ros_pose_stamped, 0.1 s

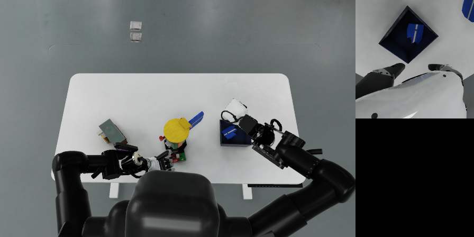R 436 -266 226, 13 -16 -98, 78 62 0, 37, tips -19 114 202, -18 175 220, -32 110 174, -53 115 167, -72 125 156. L 335 -17 79, 61 -78 -13, -10 8 -99, 72, tips 29 100 189, 29 202 196, 39 126 149, 60 131 142, 82 135 135. Camera 15 -40 1221, 40 1 -92, -2 -100 -2
right_pose: {position: {x: 0.4362, y: -0.2664, z: 0.2261}, orientation: {x: 0.432, y: 0.896, z: -0.044, w: 0.093}}
right_gripper: {position: 0.0374}
right_thumb: {thumb_x: -0.0188, thumb_y: 0.1141, thumb_z: 0.2019}
right_index: {index_x: -0.0185, index_y: 0.1750, index_z: 0.2196}
right_middle: {middle_x: -0.0316, middle_y: 0.1097, middle_z: 0.1742}
right_ring: {ring_x: -0.0529, ring_y: 0.1153, ring_z: 0.1672}
right_little: {little_x: -0.0720, little_y: 0.1250, little_z: 0.1564}
left_pose: {position: {x: 0.3353, y: -0.0171, z: 0.0794}, orientation: {x: -0.252, y: 0.707, z: -0.628, w: 0.206}}
left_gripper: {position: 0.0716}
left_thumb: {thumb_x: 0.0289, thumb_y: 0.0997, thumb_z: 0.1894}
left_index: {index_x: 0.0294, index_y: 0.2020, index_z: 0.1955}
left_middle: {middle_x: 0.0387, middle_y: 0.1263, middle_z: 0.1485}
left_ring: {ring_x: 0.0603, ring_y: 0.1307, ring_z: 0.1418}
left_little: {little_x: 0.0815, little_y: 0.1345, little_z: 0.1354}

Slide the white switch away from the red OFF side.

right_pose: {position: {x: 0.4361, y: -0.2663, z: 0.2259}, orientation: {x: 0.431, y: 0.896, z: -0.044, w: 0.093}}
right_gripper: {position: 0.0436}
right_thumb: {thumb_x: -0.0189, thumb_y: 0.1144, thumb_z: 0.2017}
right_index: {index_x: -0.0186, index_y: 0.1741, index_z: 0.2197}
right_middle: {middle_x: -0.0316, middle_y: 0.1097, middle_z: 0.1740}
right_ring: {ring_x: -0.0529, ring_y: 0.1152, ring_z: 0.1671}
left_pose: {position: {x: 0.3369, y: -0.0212, z: 0.0794}, orientation: {x: -0.253, y: 0.705, z: -0.629, w: 0.207}}
left_gripper: {position: 0.0763}
left_thumb: {thumb_x: 0.0290, thumb_y: 0.1004, thumb_z: 0.1895}
left_index: {index_x: 0.0294, index_y: 0.2019, index_z: 0.1956}
